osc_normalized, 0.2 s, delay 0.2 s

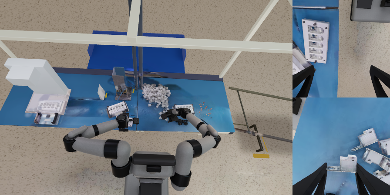R 421 -142 30, -13 31 -94, 91 41 1, 44. L 303 203 163, -1 3 -100, -100 -6 0, 89. Camera -99 39 1352, 48 1 -88, 6 -100 2

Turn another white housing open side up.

[-0.019, -0.004, 0.002, -0.169, -0.116, 0.075, 0.27, 0.000, 0.000, 0.000, 0.000, 0.000, 0.000, -0.97]
